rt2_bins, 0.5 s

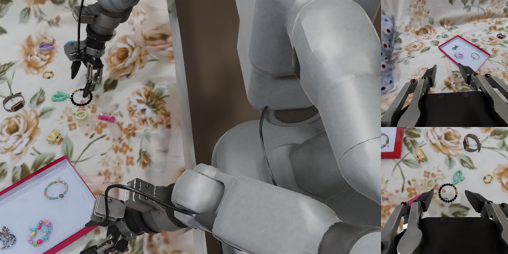R 464 -228 51, 43 22 -88, 45 -89 -1, 78. L 408 299 219, 71 -11 -70, -15 -99 0, 52. Camera 251 707 1146, -6 -57 -82, -99 10 0

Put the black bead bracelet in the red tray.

0 127 128 110 128 128 128 58 128 128 128 128 128 128 120
